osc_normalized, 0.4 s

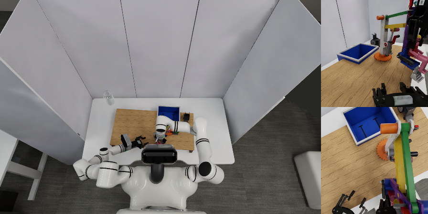R 281 -13 211, 5 0 -100, -48 -88 -3, 32. L 310 100 129, 42 -79 -45, -88 -47 0, 41. Camera -162 13 1510, 48 -2 -87, -1 -100 2

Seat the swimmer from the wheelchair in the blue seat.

[-0.002, -0.013, -0.020, -0.022, 0.036, 0.002, 1.00, 0.000, 0.000, 0.000, 0.000, 0.000, 0.000, -0.35]
